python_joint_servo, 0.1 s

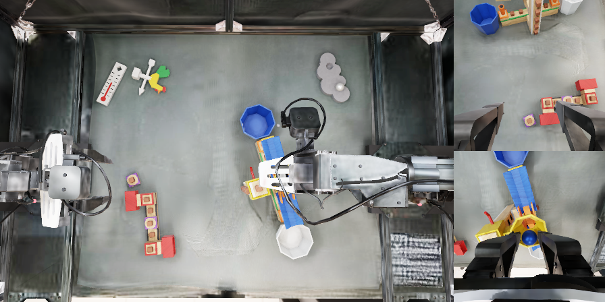R joints -1 -3 3 0 89 89, -2 -124 239, -1 0 -100, 1 -100 0, 23. L joints -5 -48 38 4 64 -7, -6 236 271, 0 -57 -82, -100 -1 0, 58. Camera -8 10 864, 10 -1 -100, 1 -100 1
right.servo_j([-0.011, -0.059, 0.055, -0.003, 1.545, 1.547])
right.gripper.move(0.023)
left.servo_j([-0.085, -0.833, 0.669, 0.068, 1.117, -0.115])
left.gripper.move(0.058)

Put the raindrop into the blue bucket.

right.servo_j([-0.011, -0.058, 0.055, -0.003, 1.545, 1.547])
right.gripper.move(0.036)
left.gripper.move(0.059)
